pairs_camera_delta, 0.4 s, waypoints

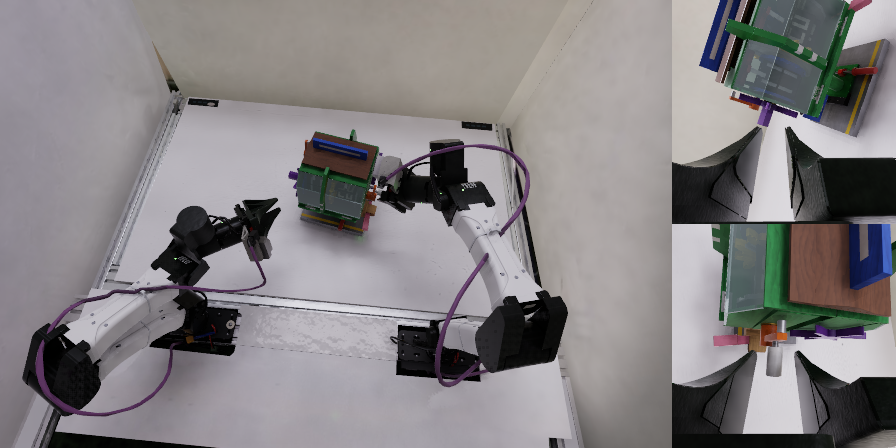R 111 -77 835, -76 -12 64, 25 -96 12, 37. L -143 -40 822, 88 -38 28, 18 83 53, 24. Camera 922, 2 -47 -88

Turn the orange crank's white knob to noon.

R: position x=+2 y=+2 z=+9 rotation rx=-0.8 ry=+1.1 rz=+1.2 grip=+1 | L: grip=-1
